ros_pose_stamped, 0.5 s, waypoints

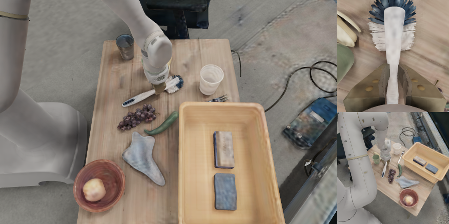R 540 84 20, 0 0 -100, 38 -92 0, 25. Camera 549 -411 784, 3 45 -89, 100 -6 1
pose: {position: {x: 0.5404, y: 0.0835, z: 0.0201}, orientation: {x: 0.981, y: 0.196, z: 0.002, w: 0.001}}
gripper: {position: 0.0250}

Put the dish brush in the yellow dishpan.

pose: {position: {x: 0.5395, y: 0.0827, z: 0.0306}, orientation: {x: 0.981, y: 0.196, z: 0.003, w: 0.001}}
gripper: {position: 0.0000}
